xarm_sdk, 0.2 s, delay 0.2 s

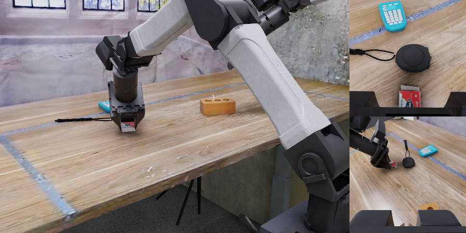R 464 -42 156, 49 67 -56, 76 -64 -10, 6. L 563 246 14, 59 -34 -73, -48 -88 2, 34. Camera -214 717 321, 74 -60 -30, -63 -78 0
right.set_servo_cartesian([463.7, -41.7, 156.3, -169.3, -55.5, 41.3])
right.set_gripper_position(74)
left.set_servo_cartesian([563.2, 246.5, 13.9, 178.3, -43.1, -27.6])
left.set_gripper_position(391)

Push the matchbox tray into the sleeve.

right.set_servo_cartesian([471.9, 16.9, 123.7, -168.1, -59.4, 53.2])
right.set_gripper_position(0)
left.set_servo_cartesian([501.2, 227.8, 43.2, 173.0, -39.8, -37.9])
left.set_gripper_position(328)
